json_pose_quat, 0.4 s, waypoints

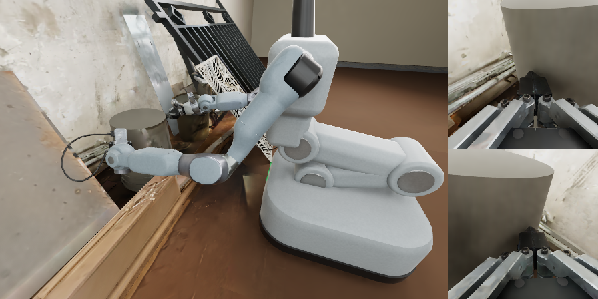R 720 -127 347, 82 51 -25, 56 -79 23, 0. L 742 167 348, 70 -65 -30, -71 -68 -20, 0. Camera 0 819 860, 26 -80 -55, -95 -31 0
{"right": {"position": [0.720, -0.127, 0.347], "rotation": [0.094, -0.730, -0.307, -0.604], "gripper": 0.000}, "left": {"position": [0.742, 0.167, 0.348], "rotation": [0.158, 0.715, -0.370, 0.572], "gripper": 0.000}}

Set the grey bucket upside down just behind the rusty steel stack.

{"right": {"position": [0.714, -0.101, 0.325], "rotation": [0.112, -0.719, -0.316, -0.609]}, "left": {"position": [0.738, 0.145, 0.321], "rotation": [0.172, 0.704, -0.379, 0.576]}}
